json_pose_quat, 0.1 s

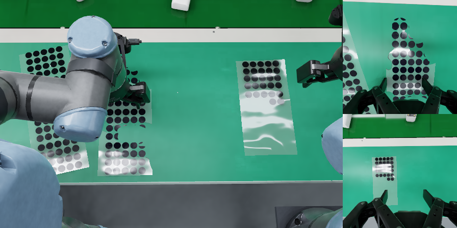R 311 -315 141, 15 0 -99, 0 -100 0, 87. L 315 117 3, 0 -4 -100, 1 -100 4, 88. Camera -12 13 860, 34 -2 -94, -1 -100 2
{"right": {"position": [0.311, -0.315, 0.141], "rotation": [0.001, 0.997, -0.002, 0.073], "gripper": 0.087}, "left": {"position": [0.315, 0.117, 0.003], "rotation": [0.019, 1.000, 0.007, -0.001], "gripper": 0.088}}

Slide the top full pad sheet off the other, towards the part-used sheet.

{"right": {"position": [0.310, -0.321, 0.148], "rotation": [-0.002, 0.998, -0.002, 0.069]}, "left": {"position": [0.316, 0.100, 0.003]}}
